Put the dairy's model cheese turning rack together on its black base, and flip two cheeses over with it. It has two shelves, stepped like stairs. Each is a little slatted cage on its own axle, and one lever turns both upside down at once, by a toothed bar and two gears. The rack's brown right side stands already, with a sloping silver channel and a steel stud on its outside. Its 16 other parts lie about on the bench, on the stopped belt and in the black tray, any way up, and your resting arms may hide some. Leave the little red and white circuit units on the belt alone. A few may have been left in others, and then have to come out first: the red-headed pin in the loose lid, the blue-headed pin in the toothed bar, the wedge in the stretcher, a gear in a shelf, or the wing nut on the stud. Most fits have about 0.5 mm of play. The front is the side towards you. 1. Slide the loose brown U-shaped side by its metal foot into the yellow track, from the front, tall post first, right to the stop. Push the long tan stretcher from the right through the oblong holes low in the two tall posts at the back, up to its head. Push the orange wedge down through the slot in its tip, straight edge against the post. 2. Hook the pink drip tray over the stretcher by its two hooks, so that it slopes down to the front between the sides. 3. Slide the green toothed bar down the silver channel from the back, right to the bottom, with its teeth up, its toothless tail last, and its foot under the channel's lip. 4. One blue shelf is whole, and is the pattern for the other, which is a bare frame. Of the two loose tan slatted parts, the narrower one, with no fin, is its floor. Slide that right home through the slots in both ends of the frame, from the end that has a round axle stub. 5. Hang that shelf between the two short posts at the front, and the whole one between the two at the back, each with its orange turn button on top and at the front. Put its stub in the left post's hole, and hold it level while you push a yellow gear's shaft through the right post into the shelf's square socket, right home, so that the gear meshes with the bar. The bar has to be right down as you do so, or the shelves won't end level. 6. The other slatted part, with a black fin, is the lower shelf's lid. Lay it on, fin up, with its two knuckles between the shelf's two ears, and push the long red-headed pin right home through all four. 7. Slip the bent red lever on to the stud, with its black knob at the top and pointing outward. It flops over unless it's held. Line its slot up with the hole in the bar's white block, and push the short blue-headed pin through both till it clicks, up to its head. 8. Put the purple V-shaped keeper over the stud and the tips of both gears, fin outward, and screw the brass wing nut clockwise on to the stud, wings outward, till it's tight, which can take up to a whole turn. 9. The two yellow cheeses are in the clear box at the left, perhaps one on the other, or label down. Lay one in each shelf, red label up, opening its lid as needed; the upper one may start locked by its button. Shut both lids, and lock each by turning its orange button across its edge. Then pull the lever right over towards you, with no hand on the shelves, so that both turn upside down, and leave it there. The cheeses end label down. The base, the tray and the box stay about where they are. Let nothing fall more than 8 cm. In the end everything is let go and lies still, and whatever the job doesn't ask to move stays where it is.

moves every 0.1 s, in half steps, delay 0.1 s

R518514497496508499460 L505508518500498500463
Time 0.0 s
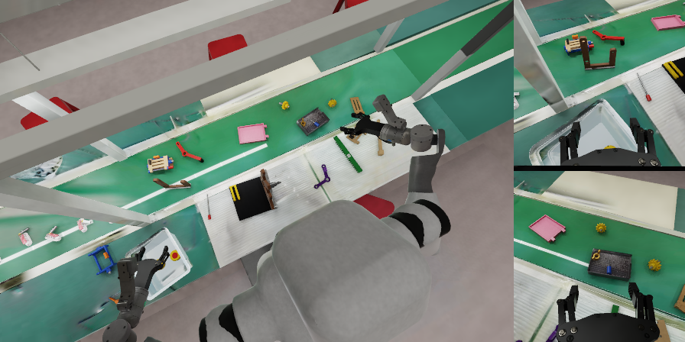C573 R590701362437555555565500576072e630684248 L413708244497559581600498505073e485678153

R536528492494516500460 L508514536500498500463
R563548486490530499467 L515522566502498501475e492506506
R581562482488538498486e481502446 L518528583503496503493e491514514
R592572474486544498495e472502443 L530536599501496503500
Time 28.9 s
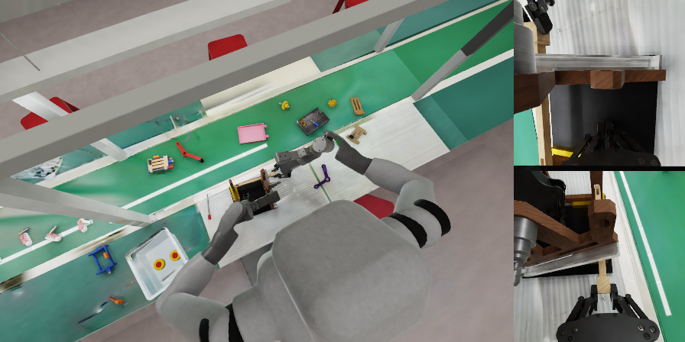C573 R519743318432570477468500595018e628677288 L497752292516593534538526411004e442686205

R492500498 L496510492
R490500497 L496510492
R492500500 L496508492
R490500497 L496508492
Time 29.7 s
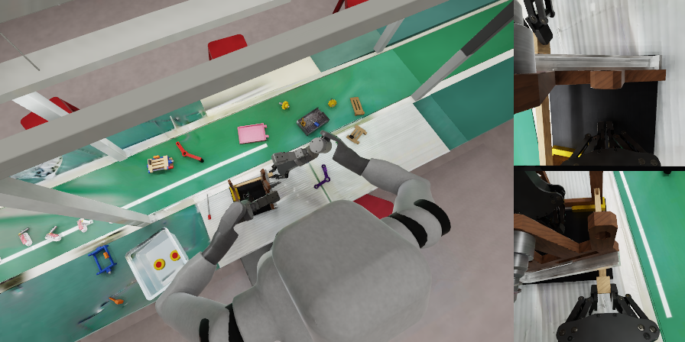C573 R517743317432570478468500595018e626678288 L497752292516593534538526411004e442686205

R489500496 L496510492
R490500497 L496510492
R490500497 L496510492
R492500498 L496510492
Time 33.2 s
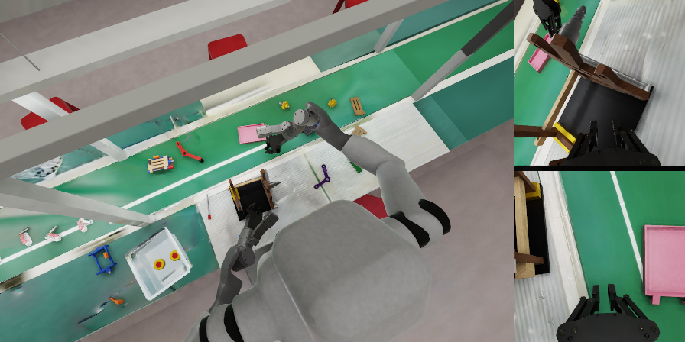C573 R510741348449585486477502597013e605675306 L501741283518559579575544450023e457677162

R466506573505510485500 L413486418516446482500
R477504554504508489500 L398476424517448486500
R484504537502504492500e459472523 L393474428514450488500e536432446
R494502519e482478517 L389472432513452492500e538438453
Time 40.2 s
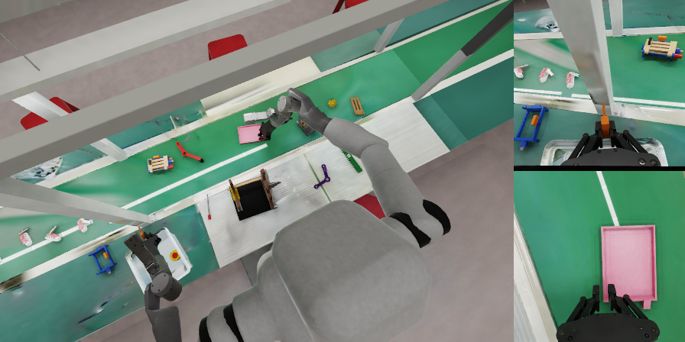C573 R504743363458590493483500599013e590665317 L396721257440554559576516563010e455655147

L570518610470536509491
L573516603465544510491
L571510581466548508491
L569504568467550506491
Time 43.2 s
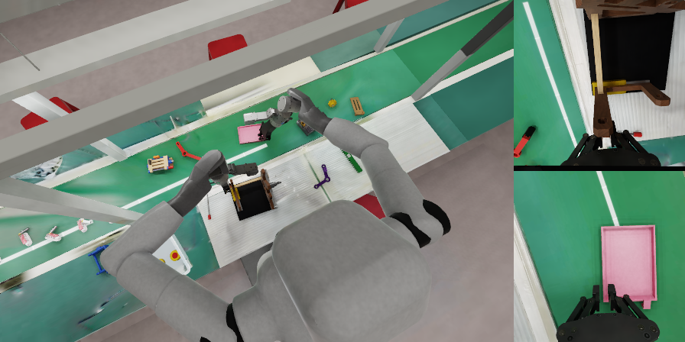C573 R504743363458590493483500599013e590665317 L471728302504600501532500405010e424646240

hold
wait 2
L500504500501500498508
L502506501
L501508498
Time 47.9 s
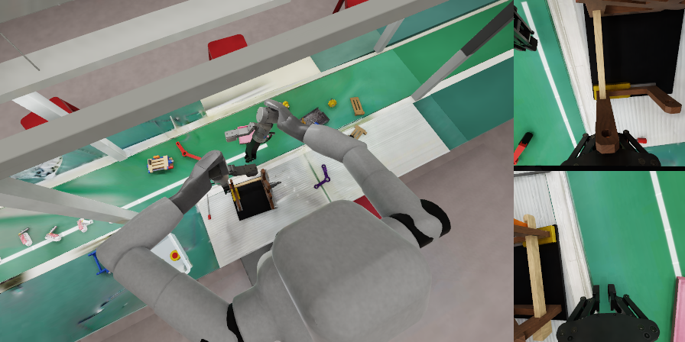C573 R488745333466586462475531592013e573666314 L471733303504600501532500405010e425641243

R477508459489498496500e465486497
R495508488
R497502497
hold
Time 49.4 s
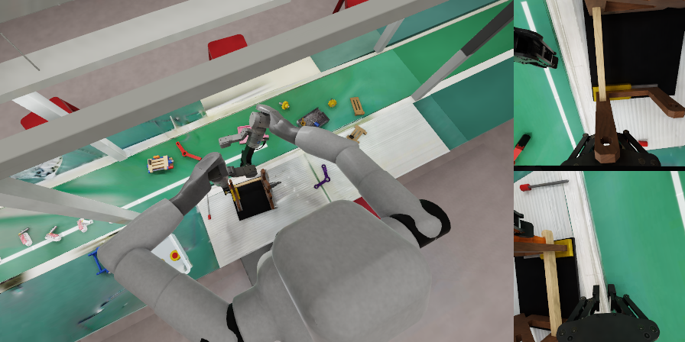C573 R484746326468584455475538589013e567665313 L471735303505600502532500405010e425642242

L499508502
L500508500
L500508500
L497508501
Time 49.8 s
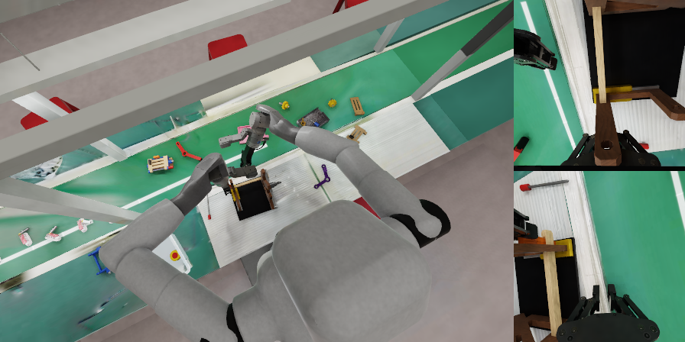C573 R484746326468584455475538589013e567665313 L471737303505600502532500405010e425643242

L497508501
L500508500
L500508500e502494507
L500510500e502494507
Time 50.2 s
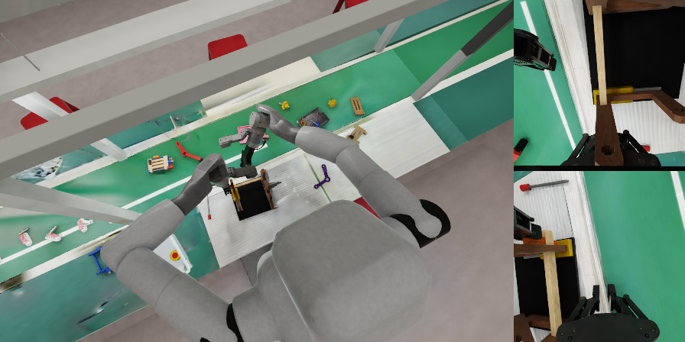C573 R484746326468584455475538589013e567665313 L471738303505600502532500405010e425644242

L499506502
L499506502
L500504500
hold
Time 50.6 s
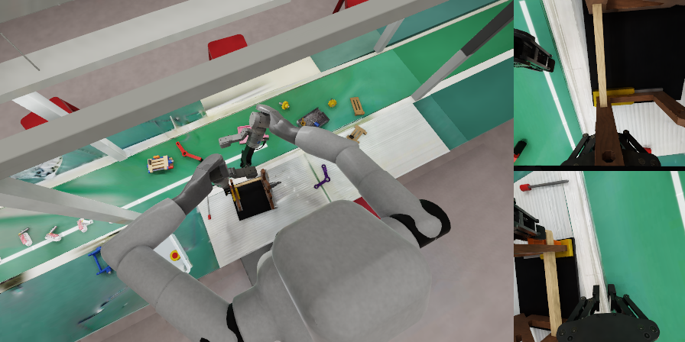C573 R484746326468584455475538589013e567665313 L471740303505600502532500405010e426643243

hold
hold
L500500500500500500514
L500500500500500500508
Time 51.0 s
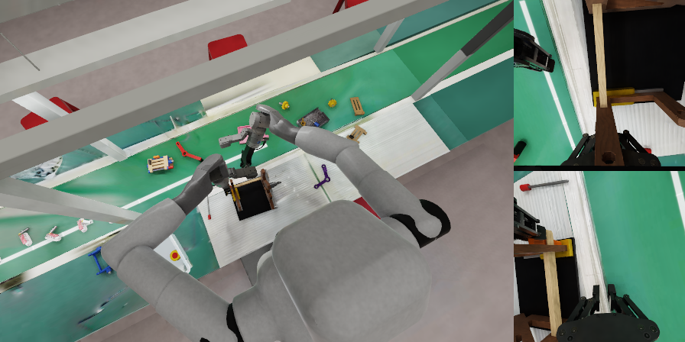C573 R484746326468584455475538589013e567665313 L471740303505600502532500405012e426643243

hold
hold
hold
hold
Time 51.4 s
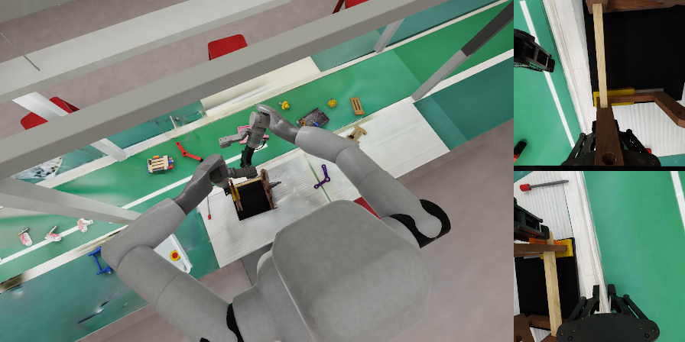C573 R484746326468584455475538589013e568665314 L471740303505600502532500405018e425643243

hold
R510498520508504502500 L498486499
R522494538516506503500 L498470499
R543494564522510505500 L490456499
R553494579523508505500 L484450497
R566494596526508504500 L468468490
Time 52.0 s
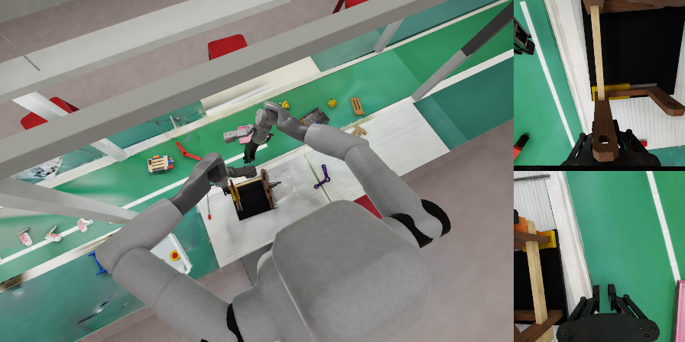C573 R489745337464588468478525594013e577665316 L470734302505600501532500405018e424640241

R568492603527508506500 L455488482
R563494593522506505500 L458500480
R557496579518506502500 L471498487
R540496559514504502500 L485498493
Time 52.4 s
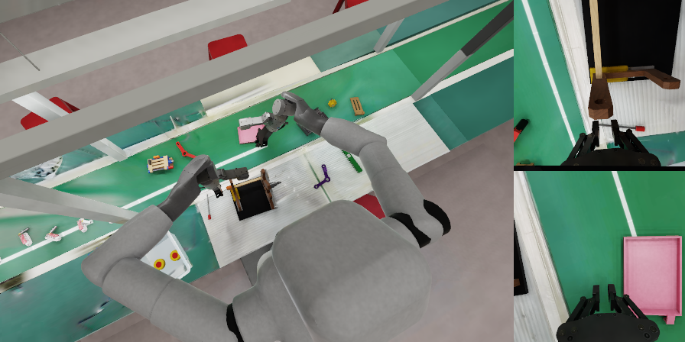C573 R501744356460590486482507598013e589663318 L463732299505600502532500405018e421637236

R530494543510504501500 L494498498
R515498519506502500500
R506500506
hold
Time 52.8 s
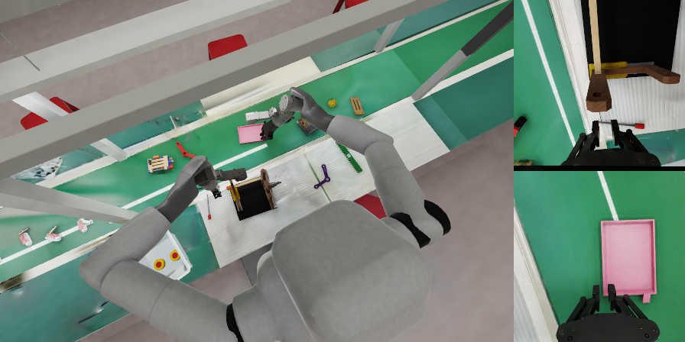C573 R506743364459591493483501599013e592662318 L462732299505600502532500405018e420637235

hold
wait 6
R497510501
R494518500
R490532499498502499500
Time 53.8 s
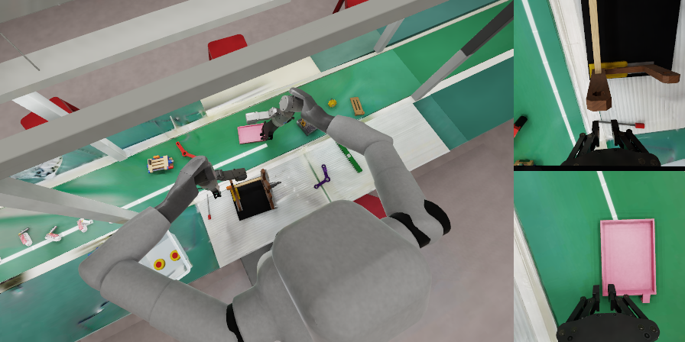C573 R506744364458591493483500599013e592663318 L462732299505600502532500405018e420637235

R490540499
R489540496
R487536496
R491524495
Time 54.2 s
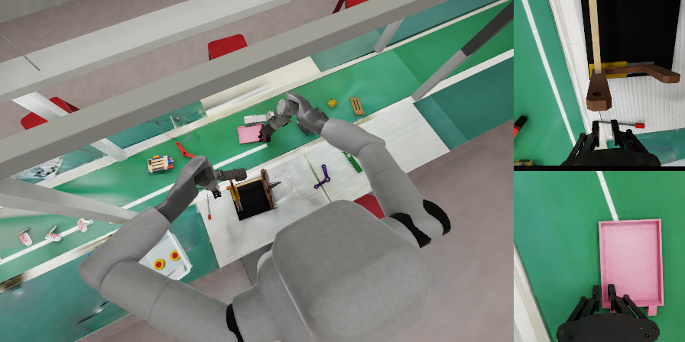C573 R504751364458591493484501599013e587665317 L462732299505600502532500405018e420637235

R495514496
R498506499501500498488
R499502497501500498488
hold
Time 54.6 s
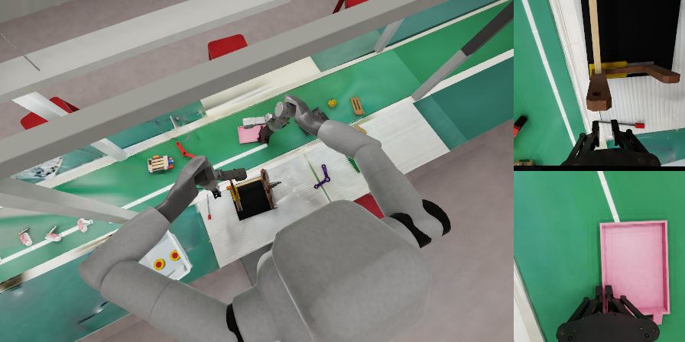C573 R503753364459591493484501599004e584666316 L462731299505600502532500405018e420637235

hold
hold
hold
hold
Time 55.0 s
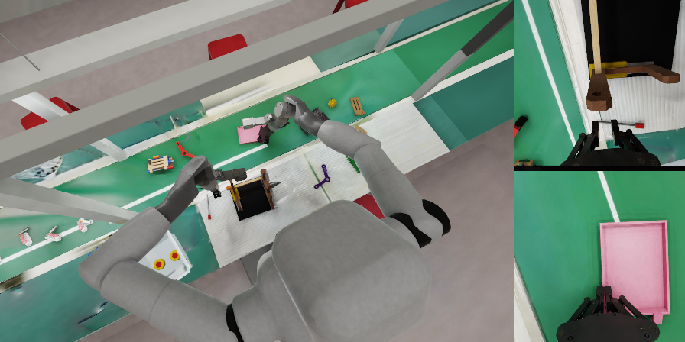C573 R503753364459591493484501599003e585666316 L462731299505600502532500405018e420637235

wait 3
R500482500
R500462500
R502456488501512503499
R504458474501524504499
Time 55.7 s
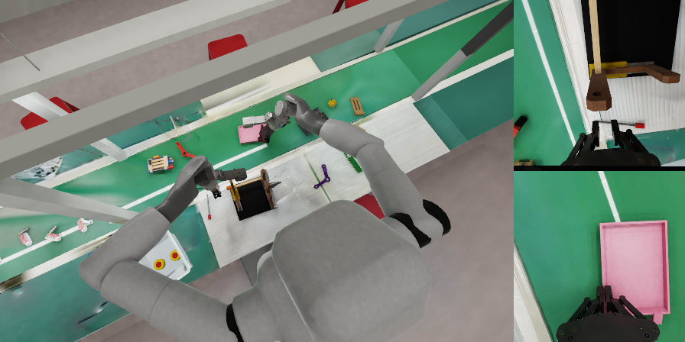C573 R503749363460591494487501599003e588666316 L462731299505600502532500405018e420637235

R512480449498532506499
R513494439498540506499
R514516443497532503499
R507526456497520503499
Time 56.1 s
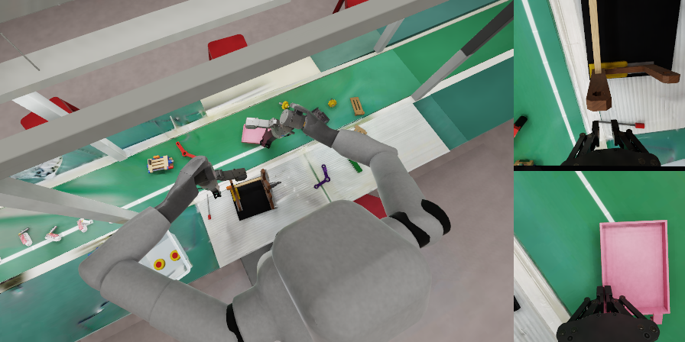C573 R506746355458590505512500599003e600671311 L462731299505600502532500405018e420637235

R503530478497510501499
R497530489
R494518498
R496506499
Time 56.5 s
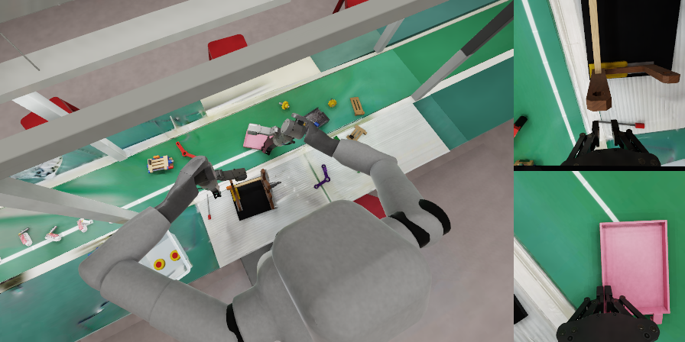C573 R507751351458590507519501598003e602676306 L462731299505600502532500405018e420637235

R494500500
R496498501
R496498501
R496498501
R496498501
R496498501
R496498501
hold
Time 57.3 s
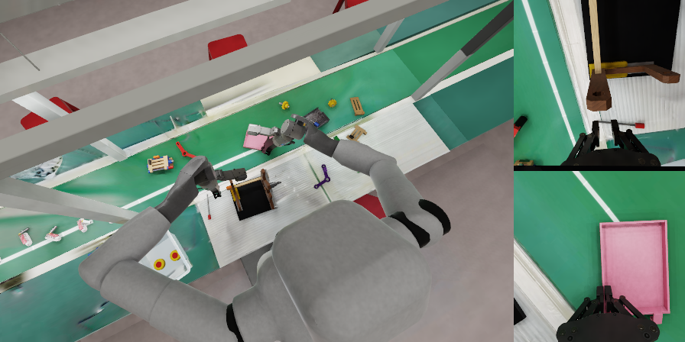C573 R507752351458590507519501598003e602677306 L462731299505600502532500405018e420637235

hold
R498502499
R498506499
R500510500
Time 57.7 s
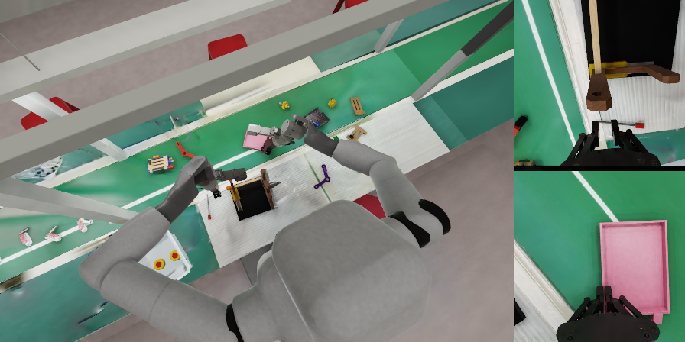C573 R507752352457590507519501598003e602677306 L462731299505600502532500405018e420637235

R501510498
R501510498
R501512498
R501510498
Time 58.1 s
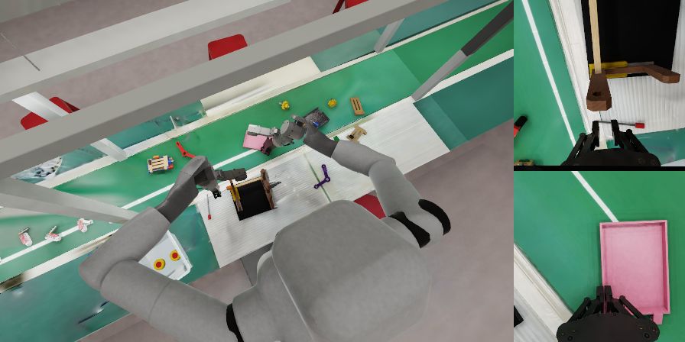C573 R506753352457590507519501598003e601677305 L462731299505600502532500405018e420637235

R500500500
hold
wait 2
R500502500500500500514
R500502500500500500511
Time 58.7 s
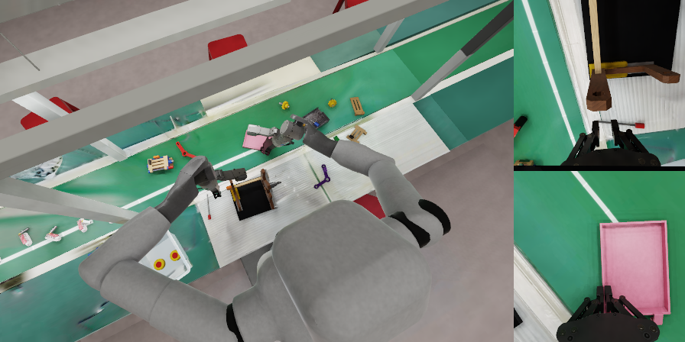C573 R506753352457590507519501598003e601677305 L462731299505600502532500405018e420637235

R500500500500500500507
hold
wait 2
R509484499
R518468497
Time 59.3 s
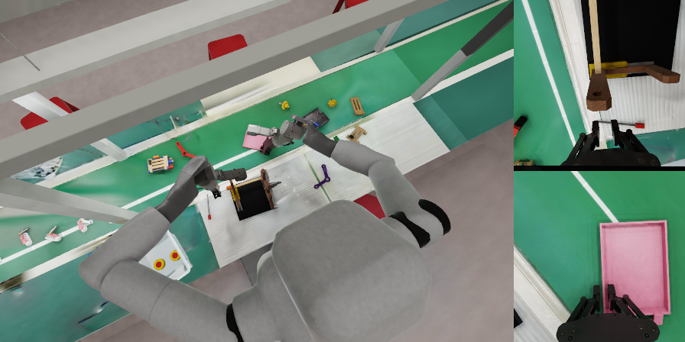C573 R506753352457590507519501598012e602677306 L462731299505600502532500405018e420637235

R525454501
R526448504
R514466542
R502484580
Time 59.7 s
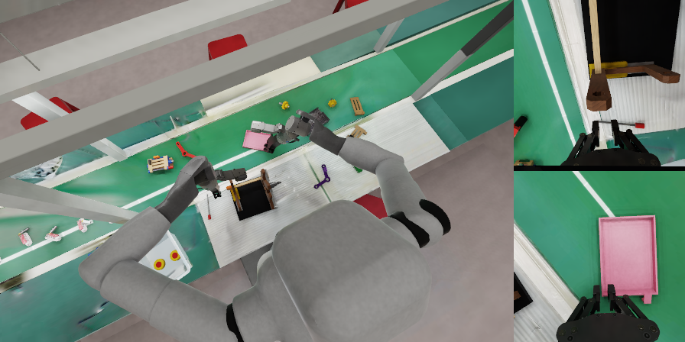C573 R511745353457590506518502598012e605674307 L462731299505600502532500405018e420637235

R498494594
R495494589503502499500
R497496568
R497496549
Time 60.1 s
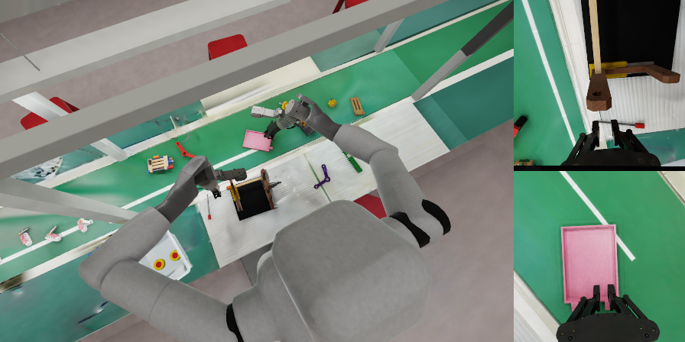C573 R510744369457590507519501598012e599669313 L462731299505600502532500405018e420637235

R499498525
R498496508
hold
hold
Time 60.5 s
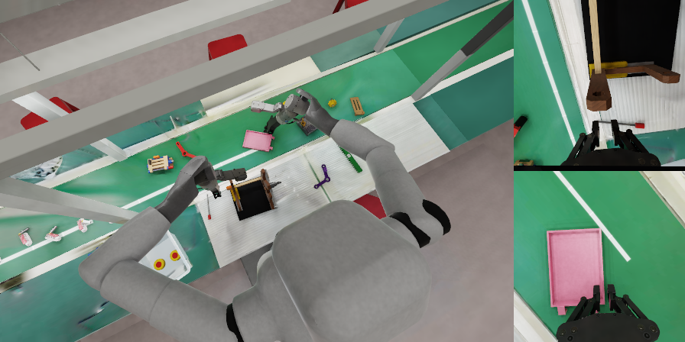C573 R510744374458590508520501598012e595667315 L462731299505600502532500405018e420637235

R493506502
R489516503
R482526503501500498500
R479532506
R480532504
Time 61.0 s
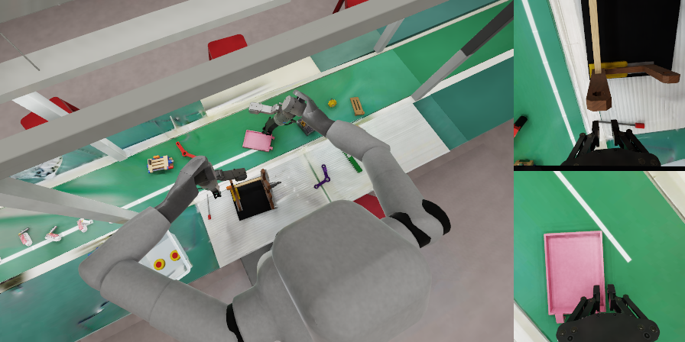C573 R508748374458591508519501598012e591668315 L462731299505600502532500405018e420637235

R486530506
R492520504
R495510503
R499504504500500500489
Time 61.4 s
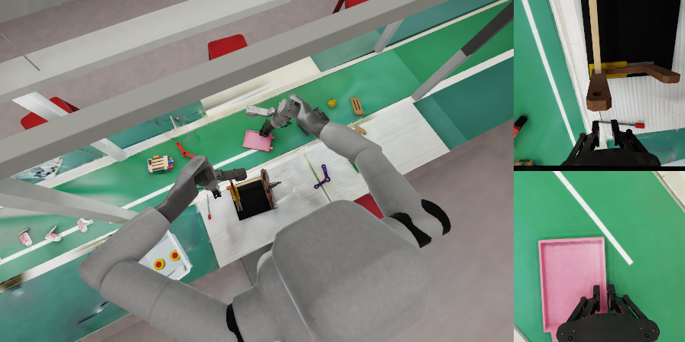C573 R505753374458591507519501598012e586669314 L462731299505600502532500405018e420637235

R499500504500498500489
R499498504
R497498501
hold
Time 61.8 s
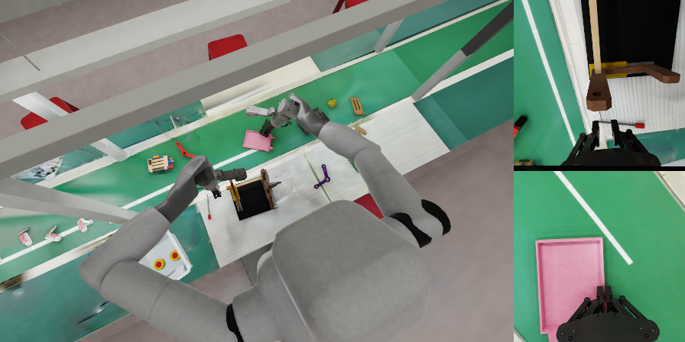C573 R505753375459591507519501598003e585668315 L462731299505600502532500405018e420636234

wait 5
R499478502 L482500492
R500458500 L463500484
R490442484498498499499 L440502471
R475436467494492498499 L426502462
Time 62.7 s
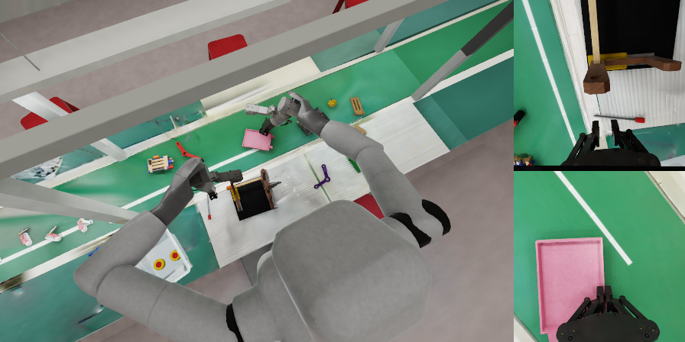C573 R505748374459591507518501598003e587667315 L456731297505600502532501405018e419635230

R455426442492484500499 L409504455
R447422429490482499499 L400502452
R443420421490480499499 L409502455
R442418419490478499499 L422502463
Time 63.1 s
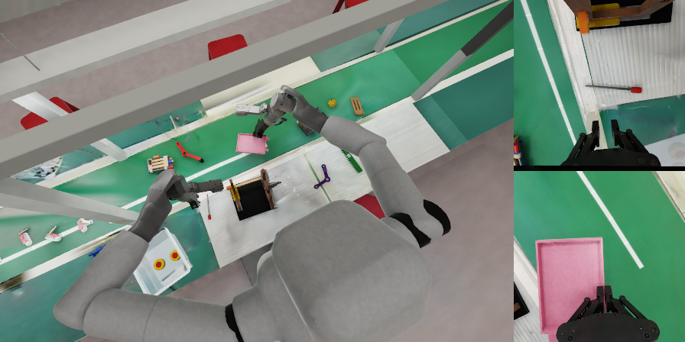C573 R496733361459591496507508599003e587663318 L439732288505600502531500405018e415633217

R443418413491474501499 L443502474
R446420412493472502499 L458502480
R457432405499460502499 L480500491
R463438396505448504499 L490500497
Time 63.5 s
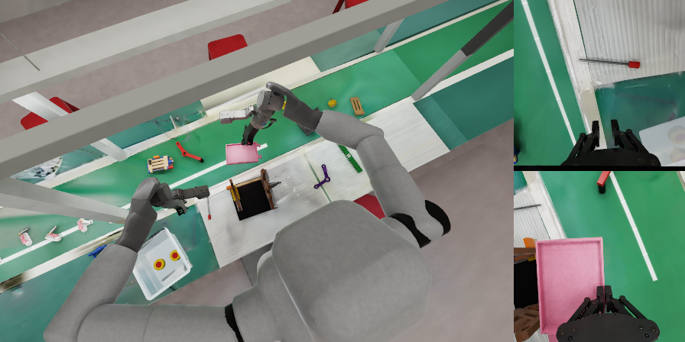C573 R485717342461590482486514598003e583656321 L428732283505600502532500405018e414632210

R478456403511442506499
R485470414517440505499
R494484420522442505499e489454513
R494488420521442507499e487450515
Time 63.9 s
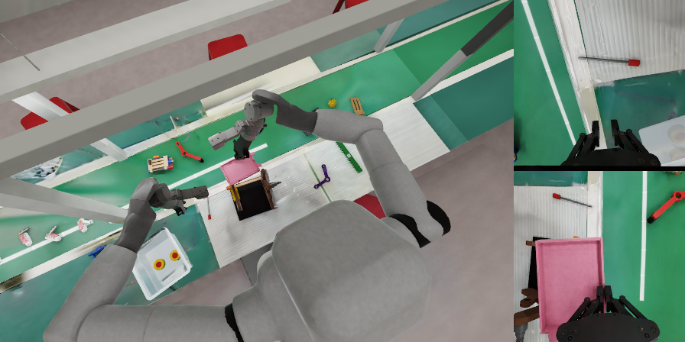C573 R480709322467591474447505585003e580650324 L428732283505600502532500405018e414631210

R501494431522440505499
R501496431522440505499
R501500429520442502499
R503504430518440502499e468456502
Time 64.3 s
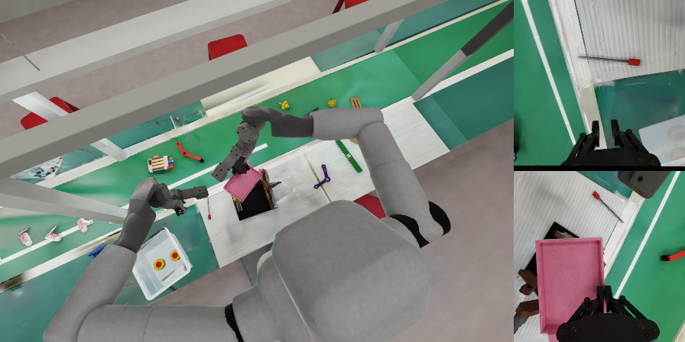C573 R480708307474594476416491554003e576642325 L428732282505600502532500405018e414631210

R506512433516440501499e462452501
R510520442519440500499
R514544450514440494499
R520564456511440487499
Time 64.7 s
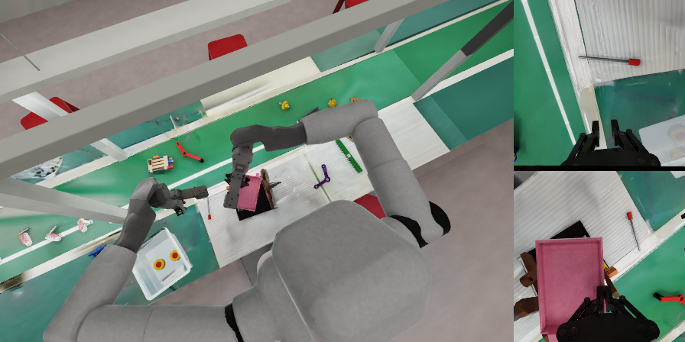C573 R481712293484596478401486510003e568636325 L428732282505600502532500405018e414631210

R523588480509448484499e436494478
R521604494508454482499e432506470
R515590511509470486499
R510574507505484491498 Le500488506
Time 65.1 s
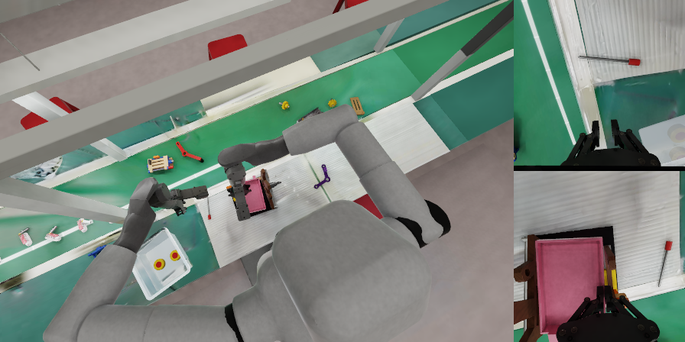C573 R485729289502598482404497472003e556637320 L428732282505600502532500405018e414631210

R505558504502494494498 Le500488506
R503546499
R501526498
R503510499e494496498
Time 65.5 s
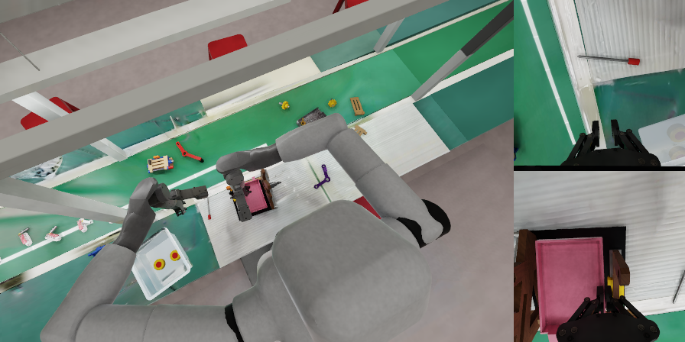C573 R486740290506598484405501468003e552641317 L427732282505600502532500405018e414630210

Re496492499
R499500504
hold
hold
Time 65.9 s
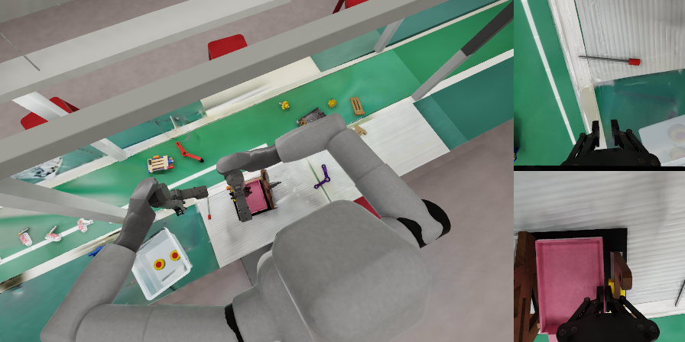C573 R486741290507598484405501468003e552641317 L428732282505600502532500405018e414630210

R497504501
R495508503
R496506501
R498504499
hold
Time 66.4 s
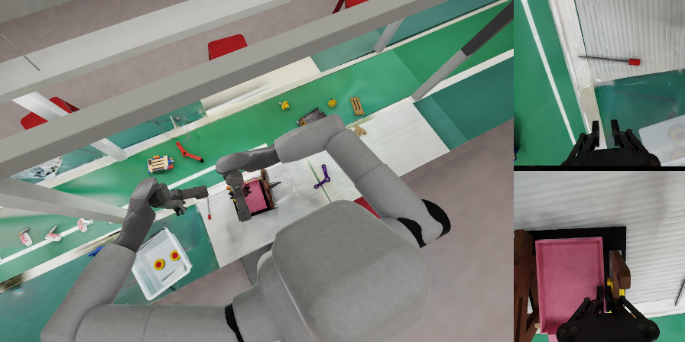C573 R485741290506598484405501468003e551641316 L428732282505600502532500405018e414630210

hold
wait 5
R501506498
R501510498
R500506500
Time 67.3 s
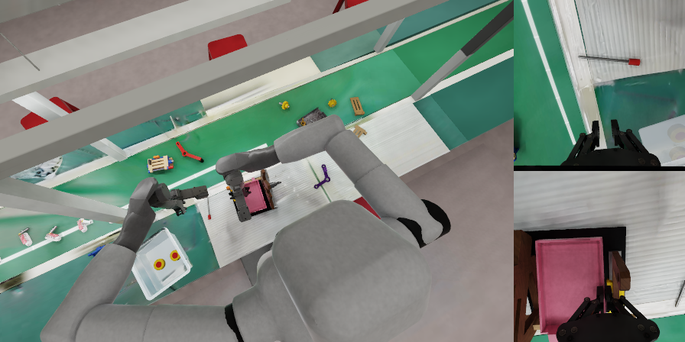C573 R485742290506598484405501468003e551642316 L428732282505600502532500405018e414630210

R499506502
R499508502
R500506500
R500506500
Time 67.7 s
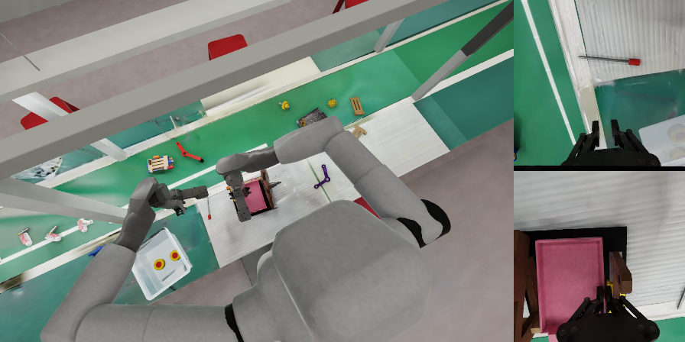C573 R485743290506598484405501468003e550643316 L428732282505600502532500405018e414630210

R499510502
R501512503
R501510503
R499506502
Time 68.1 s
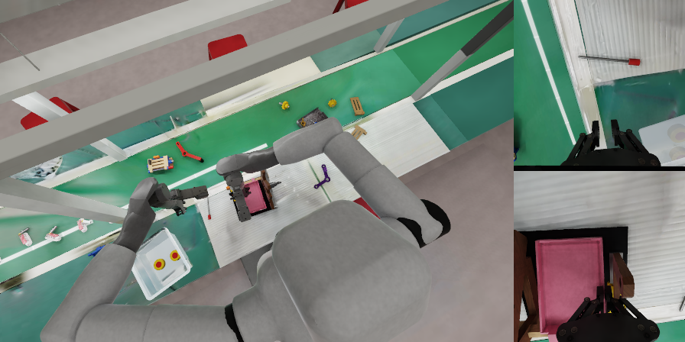C573 R485745290506598484405501468003e550643315 L428732282505600502532500405018e414630210

R499508502
R499510502
R500500500
hold
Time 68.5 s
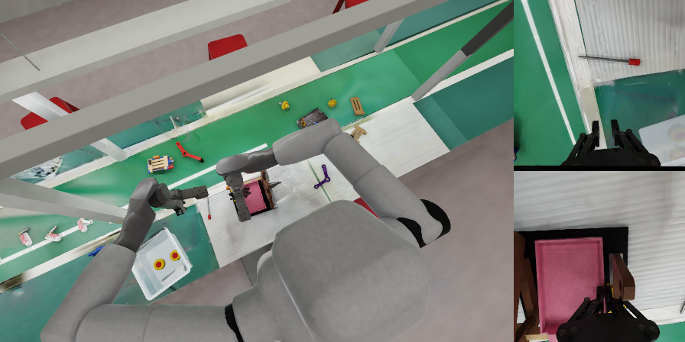C573 R485746290507598483405501467003e550644315 L428732282505600502532500405018e414630210

hold
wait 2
R499498502500500500514
R499500502500500500508
R499500502500500500505
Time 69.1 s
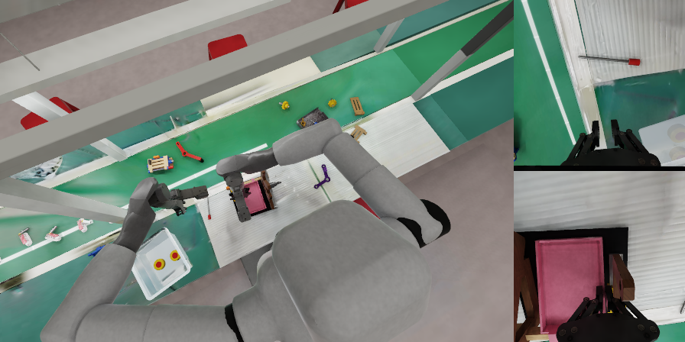C573 R485746290507598483405501468008e550644315 L428732282505600502532500405018e414630210

hold
R500498500
R500500500
R499480504
R498458508
R502446515503490503522
